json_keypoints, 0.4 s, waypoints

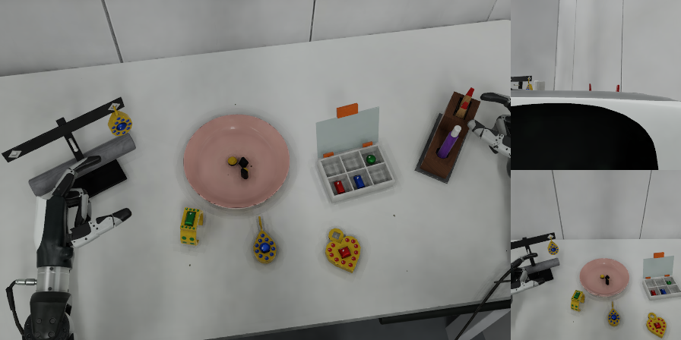R 550 -428 121, 52 73 44, 80 -59 3, 49, tips -62 118 175, -55 189 167, -41 122 106, -58 127 97, -85 124 93. L 463 231 176, 36 -93 11, 90 37 21, 87, tips -4 97 189, -5 207 179, 5 124 115, 23 129 113, 45 130 116. Camera -3 63 1093, 45 -7 -89, -14 -99 0
{"right": {"points": [487.3, -515.7, 68.2, 522.1, -407.7, 120.2, 577.3, -448.5, 122.5], "thumb": [-61.5, 117.9, 175.1], "index": [-55.3, 189.2, 166.7], "middle": [-40.6, 121.6, 105.6], "ring": [-58.4, 127.0, 97.1], "little": [-85.3, 124.1, 92.8]}, "left": {"points": [420.9, 342.8, 163.0, 512.0, 251.4, 187.7, 414.9, 211.5, 165.0], "thumb": [-3.6, 97.3, 189.2], "index": [-5.4, 207.1, 179.4], "middle": [4.7, 123.6, 114.6], "ring": [23.5, 129.3, 112.5], "little": [44.6, 130.1, 116.3]}}

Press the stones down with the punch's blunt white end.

{"right": {"points": [427.4, -492.8, 54.5, 472.6, -391.7, 109.3, 517.5, -429.5, 110.5], "thumb": [-61.1, 120.3, 174.7], "index": [-54.8, 185.7, 166.7], "little": [-85.2, 124.1, 92.7]}, "left": {"points": [421.0, 342.8, 163.4, 512.9, 251.6, 188.2, 414.0, 211.2, 165.1], "thumb": [-3.6, 97.4, 189.3], "index": [-5.3, 206.8, 179.5]}}
